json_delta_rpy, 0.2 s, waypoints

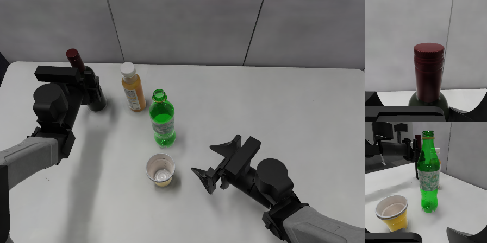R 310 -51 94, 60 78 -19, 79 -61 -2, 73. L 529 281 123, 99 -5 -14, -5 -100 0, 58. Camera 50 -7 796, 46 2 -89, 3 -100 -1

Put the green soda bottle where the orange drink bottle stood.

{"right": {"position": {"x": 37.0, "y": 27.6, "z": 41.1}, "rotation": {"roll": 3.0, "pitch": -4.4, "yaw": 1.6}}, "left": {"position": {"x": 8.0, "y": -0.8, "z": 30.6}, "rotation": {"roll": -0.3, "pitch": -2.0, "yaw": -0.4}, "grip": 0.64}}
